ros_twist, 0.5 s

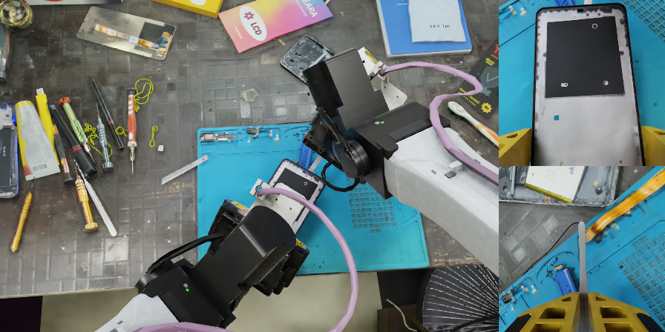R 350 -128 75, 43 -6 -90, -59 -77 -23, 6. L 228 -20 51, 50 -39 -77, -60 -80 1, 73. Camera 99 15 699, 33 -2 -94, -7 -100 0

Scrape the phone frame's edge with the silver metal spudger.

right_twist: {linear: {x: 0.000, y: 0.000, z: 0.000}, angular: {x: 0.01, y: 0.01, z: 0.00}}
right_gripper: {position: 0.000}
left_twist: {linear: {x: -0.002, y: -0.003, z: 0.001}, angular: {x: 0.00, y: 0.00, z: -0.02}}
left_gripper: {position: 0.032}
